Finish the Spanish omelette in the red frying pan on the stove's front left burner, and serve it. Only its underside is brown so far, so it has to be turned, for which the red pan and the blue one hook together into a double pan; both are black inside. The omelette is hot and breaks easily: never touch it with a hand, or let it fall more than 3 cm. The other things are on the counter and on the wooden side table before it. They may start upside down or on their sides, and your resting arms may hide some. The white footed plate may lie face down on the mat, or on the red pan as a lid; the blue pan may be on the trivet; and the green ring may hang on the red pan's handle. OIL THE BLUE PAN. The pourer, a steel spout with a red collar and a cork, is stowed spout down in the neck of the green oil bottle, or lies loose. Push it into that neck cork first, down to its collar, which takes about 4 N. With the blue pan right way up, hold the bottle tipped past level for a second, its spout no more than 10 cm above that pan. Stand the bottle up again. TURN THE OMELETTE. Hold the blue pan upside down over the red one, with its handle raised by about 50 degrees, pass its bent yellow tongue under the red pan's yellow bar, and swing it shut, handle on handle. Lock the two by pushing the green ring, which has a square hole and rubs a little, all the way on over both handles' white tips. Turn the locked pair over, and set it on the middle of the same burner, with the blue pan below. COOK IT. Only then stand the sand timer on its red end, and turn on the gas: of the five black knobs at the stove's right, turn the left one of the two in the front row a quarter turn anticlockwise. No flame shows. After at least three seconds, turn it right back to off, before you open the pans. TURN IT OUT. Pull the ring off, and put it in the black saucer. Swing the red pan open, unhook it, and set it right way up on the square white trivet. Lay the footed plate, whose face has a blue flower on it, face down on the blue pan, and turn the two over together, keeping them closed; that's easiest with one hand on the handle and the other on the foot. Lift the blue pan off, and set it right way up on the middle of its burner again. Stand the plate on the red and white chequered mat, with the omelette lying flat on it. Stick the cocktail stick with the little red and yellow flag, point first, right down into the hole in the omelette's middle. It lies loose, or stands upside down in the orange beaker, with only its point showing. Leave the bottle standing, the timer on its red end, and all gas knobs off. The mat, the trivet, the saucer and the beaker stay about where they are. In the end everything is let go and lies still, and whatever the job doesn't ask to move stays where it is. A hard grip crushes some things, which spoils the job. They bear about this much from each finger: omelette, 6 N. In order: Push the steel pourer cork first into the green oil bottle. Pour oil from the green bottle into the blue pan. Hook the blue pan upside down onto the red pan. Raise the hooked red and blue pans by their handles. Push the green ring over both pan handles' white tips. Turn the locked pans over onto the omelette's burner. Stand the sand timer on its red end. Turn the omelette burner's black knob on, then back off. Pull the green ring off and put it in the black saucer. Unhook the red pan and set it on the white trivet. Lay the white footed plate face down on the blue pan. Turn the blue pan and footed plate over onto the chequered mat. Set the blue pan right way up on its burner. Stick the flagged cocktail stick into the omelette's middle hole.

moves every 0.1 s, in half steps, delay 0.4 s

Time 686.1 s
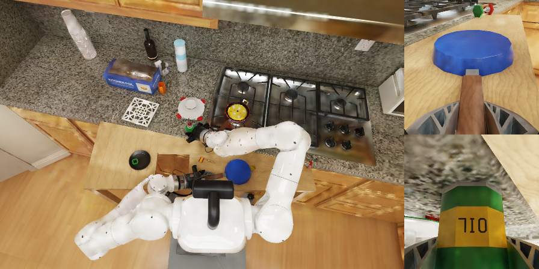C562 R475771406445558560427502431050e573678340 L511781338591535523524501403022e393737263

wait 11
R500468500 L509478508
R500436500 L519454516
R500400507503498500490 L535424537507502500490
R504390505503498498490 L544408552515502496490
R510400510506500495490 L530430547522504496490
R514420512508500494490 L511460534526504498490
R521430514508500491490 L501476532524504499490
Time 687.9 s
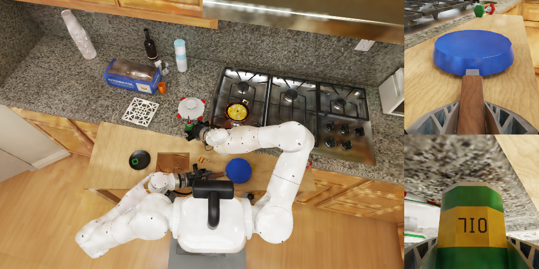C562 R475761405445559559428502431050e575673337 L513775341590537523524501403022e393738266

R513452510506498495490 L501482522516502498490
R511450512506498495490 L500482523517502500490
R520442513507500492490 L500480527522504499490
R520422520510502493490 L498478531524504499490
R514450515506500495490 L500484520516502498490
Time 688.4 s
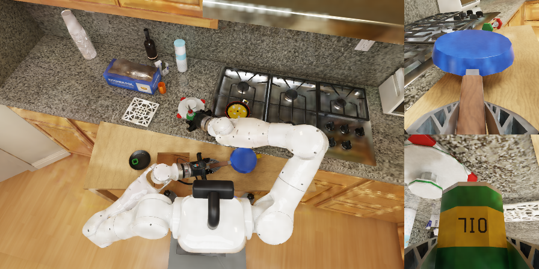C562 R478741408447558562429509431050e579662329 L516766350591533526521518404022e395743273

R515450516506500495490 L502482519516502498490
R523440518507500490490 L501480524523504500490
R525420524510500490490e499468466 L497478530526504501490
R516446518508500494490 L499482518516502498490
R523454520508502491490 L500482517516502498490
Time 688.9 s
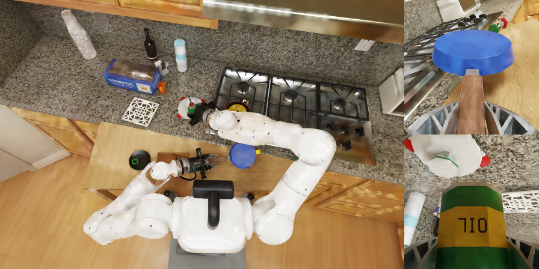C562 R482729409451559564431518430050e581657323 L515764356591529529518534408022e395744275

R531448522509500486490 L500478523524502499490
R534426529515500486490 L496476528527502500490
R526452521510502493490 L499482516514502499490
R530460523509502488490 L499482518516502498490
R542456529512500479490 L497478522524502499490
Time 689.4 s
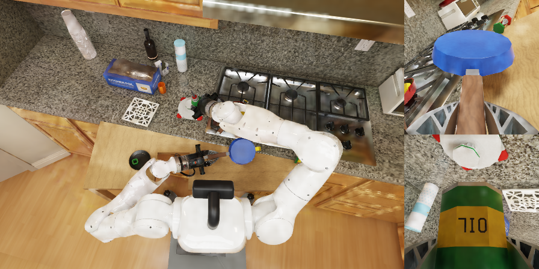C562 R487715413456559568434529431050e581651317 L514761362591525532515552416022e395745277

R543444535516500481490 L495478526526500501490
R549452536514500479490 L494474525528502501490
R556456538515500474490 L492472526531502502490
R543464531513500480490 L492476523524500499490
R546488531512500479490 L492474523527500500490
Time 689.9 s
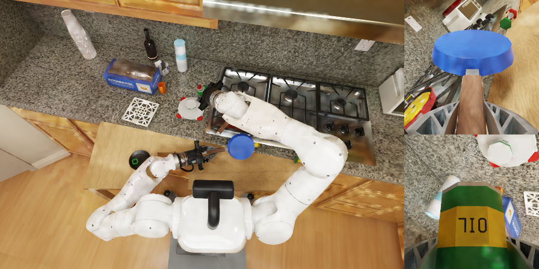C562 R495703419464558573440545434050e580648312 L512759367591521535513566426022e396746279

R559508539514500469490 L490470527535500504490
R543506528510502480490 L494474519523500500490
R531520522506502485490 L494476515517500500490
R535538527508500481490 L492476516524500502490
R541556525507500480490 L492474519527500502490
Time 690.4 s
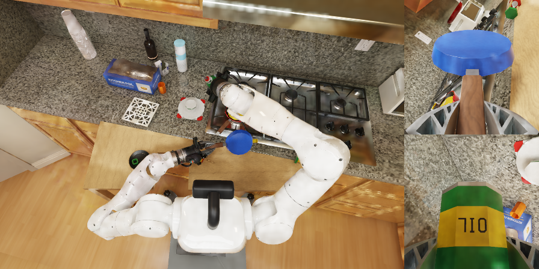C562 R508699427476556580454566440050e579646310 L509756373591516539509584446022e397747279

R537556523506500481490 L488472521531500502490
R534554522507500482490 L485468524538498504490
R521532514504500489490 L484468525536498505490
R508510504 L484468522536498505490
R500494503 L482468523539496506490
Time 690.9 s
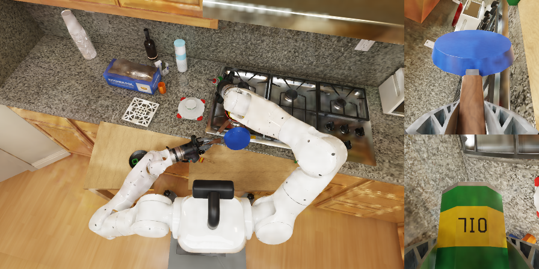C562 R516709433485554583465576445050e577646312 L507752377590511542505594465022e398748279

R501494502 L483468520538496504490
R502494503 L484472519535496507490
R502494503 L483472520535496507490
R502496503 L483468520538496507490
R501496502 L483468520538494507490
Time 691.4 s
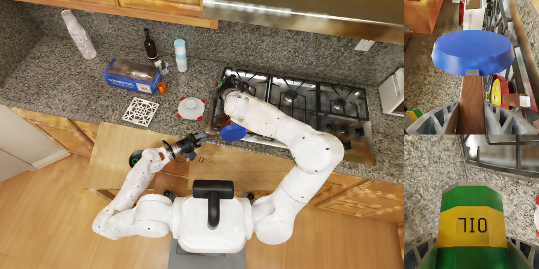C562 R518714434487553584469578446050e576647314 L502747383588502547498600500022e400751279

R501496502 L483468518536494508490
L482468519536494508490
L480466520536492508490
L482468519536492508490
L481468514536492508490
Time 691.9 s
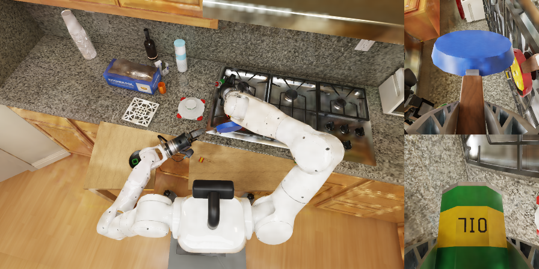C562 R518713434487553584469578446050e576647314 L497743388586495551487594531022e403754279

L481470514534492509490
L480470513534492509490
L478470511534490509490
L477472510536488511490
L478472507534490512490
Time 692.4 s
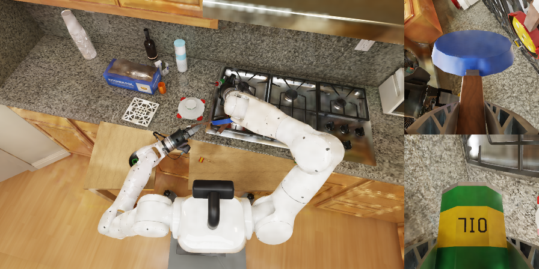C562 R518713434487553584469578446050e576647314 L492738393583487555474578558022e403754279

L478474504531490512490
L477474502533488510490
L474476499533488510490
L473476500531486512490
L473474498532486513490
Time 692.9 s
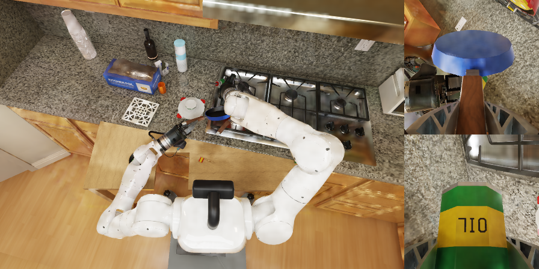C562 R518713434487553584469578446050e576647314 L486732396579479558459552575022e402753279

L475474494531488512490
L486480495518492507490
L488486497514494505490
L488482494518492507490
L486484495518492507490
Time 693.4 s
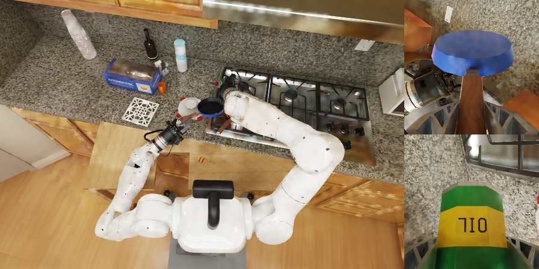C562 R518713434487553584469578446050e576647314 L479727396574471561444523580022e402753276

L489484496514494505490
L489484496512496503490
L489484496514494505490
L488486497514494505490
L493486498511496502490
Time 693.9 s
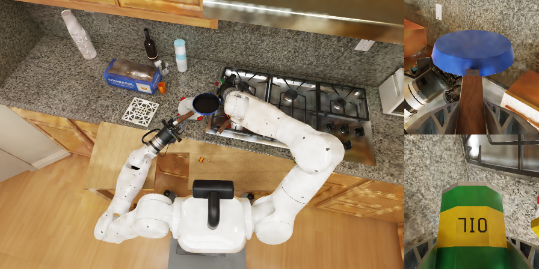C562 R518713434487553584469578446050e576647314 L475726395572468562437509577022e401752274

L499490498
L502492499
L502492499
L502492499
L502494499
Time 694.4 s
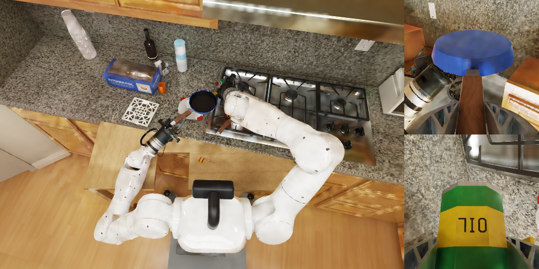C562 R518713434487553584469578446050e576647314 L473724395570465562434500575022e402752273

L502496499
hold
hold
hold
hold
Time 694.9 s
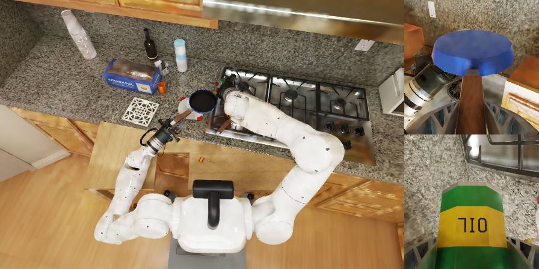C562 R518713434487553584469578446050e575647314 L473723395570465562434500575022e402752274

R500496500508500487490
R500492500516500475490
R494498495519498468490
R498502494519500466490
R498498494519500466490
R499498496518500467490
R499494496519500466490
R496492495519500466490
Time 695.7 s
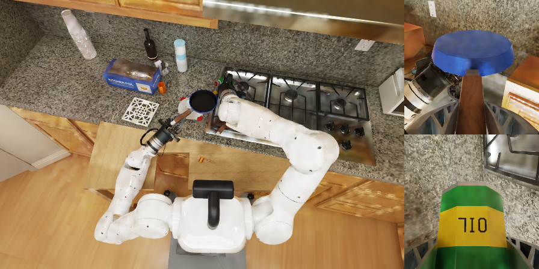C562 R518710435498541591486590459050e569645314 L473723395570464562434500575022e402753274

R495488494518500467490
R495484494519500466490
R495480494519500466490e426490485
R495480494519500466490e417490479
R499478496517500470490
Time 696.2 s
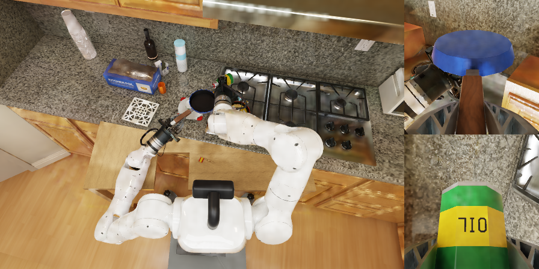C562 R517706434508523597515596476050e556643315 L473723395570464562434500575022e402753274

R502484496514500475490
R502494499506500485490e466500491
R502502499e476500491
R504502499
R504504499
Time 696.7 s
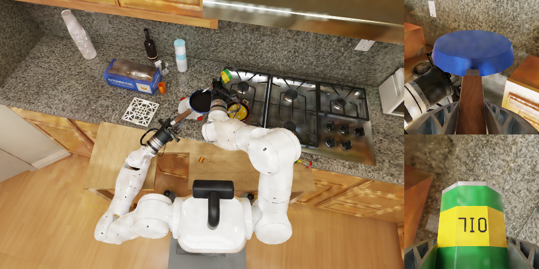C562 R516700433511503599541591493050e542642313 L473723395570464562434500575022e402753274

R504506499
R504504499
R502504499
hold
hold
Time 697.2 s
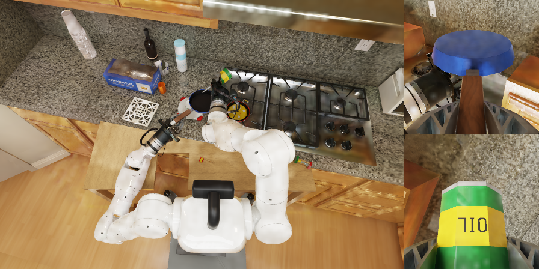C562 R516700433511502599543590493050e539642312 L473723395570464562434500575022e402753274

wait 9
R504512502492500513490
R505522504485500526490
R506524505481500532490
R504522505481500534490e532494496
R505520506481500534490e535494497
R505516506482500533490
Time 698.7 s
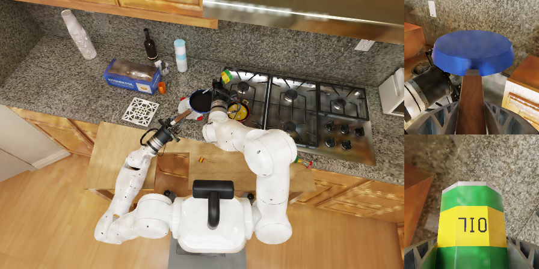C562 R517703433511510599535593487050e542642312 L473723395570464562434500575022e402753274

R505512506482500533490
R501512504480500533490
R501506504480500533490
R498502504481500534490
R501502502481500534490
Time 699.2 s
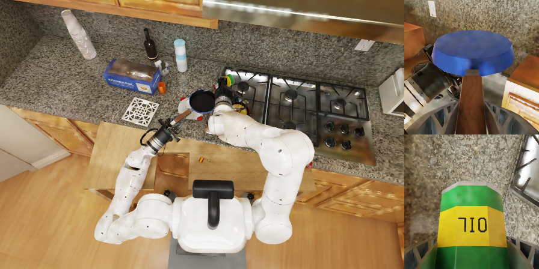C562 R518710434505531595506595469050e553641311 L473723395570464562434500575022e402753274

R504504499482500533490
R518506484482500533490 L496498498485502494490
R528510471481498534490 L492498496471502484490
R541512457486498525490 L492500493473500488490
R545510449492498516490 L494502492477500490490
